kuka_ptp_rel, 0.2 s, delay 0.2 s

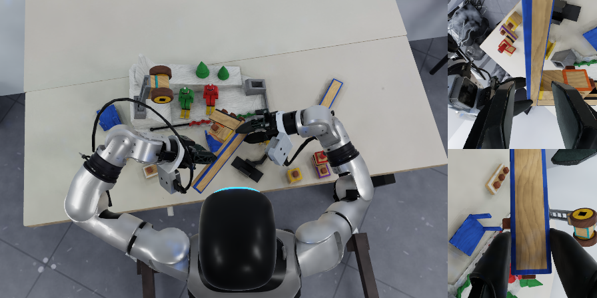R joints -54 -47 19 5 10 -43 72, 268 -20 184, -3 89 -45, 30 44 84, 31. L joints -89 82 -51 -10 21 -74 -29, 217 61 206, 9 -71 -70, 60 60 -53, 30. Camera -32 36 1013, 31 -1 -95, -4 -100 0

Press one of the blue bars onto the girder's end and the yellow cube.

R: GRIP(17.8)
L: PTP_REL {A1 2.14, A2 -0.88, A3 -0.17, A4 -3.30, A5 1.14, A6 5.01, A7 -0.79}
L: GRIP(30.0)
